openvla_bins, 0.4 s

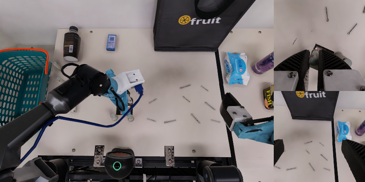R 263 17 368, 0 -55 83, 100 -4 -2, 96. L -34 22 616, 32 20 93, 38 87 -32, 13. Camera 691, -1 -29 -96

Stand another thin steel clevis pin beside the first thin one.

128 128 128 128 128 128 255 145 122 144 134 126 122 0
